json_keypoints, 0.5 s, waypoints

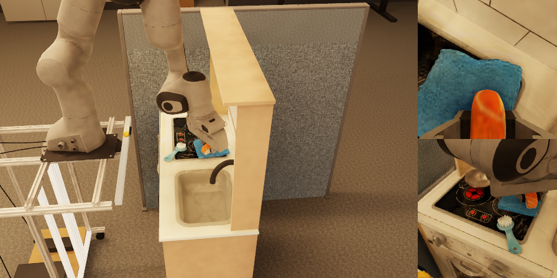R 437 -77 29, 17 -3 -98, 48 -87 11, 29. Camera 326 -1119 843, 8 80 -60, 99 -10 0
{"arm": {"points": [415.8, -73.5, 147.2, 424.8, -55.9, 26.3, 448.6, -98.5, 31.8]}}

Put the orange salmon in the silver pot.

{"arm": {"points": [416.8, -34.1, 189.6, 426.8, -16.1, 69.1, 450.0, -56.2, 74.0]}}
